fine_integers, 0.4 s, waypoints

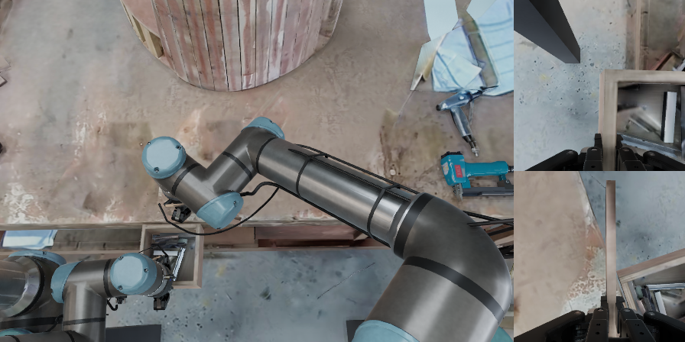R 337 145 101, 0 0 -100, -94 34 0, 10. L 155 221 -20, 1 0 -100, 100 -1 1, 14. Camera 72 -12 1003, 37 -1 -93, -2 -100 0
33718,14493,10125,18045,-25680,23,970,15507,22086,-1956,22215,22072,100,1369

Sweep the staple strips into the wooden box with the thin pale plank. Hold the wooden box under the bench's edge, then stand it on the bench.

43749,2855,9401,16351,-26792,18,5,15510,22002,-1948,22219,22064,99,36
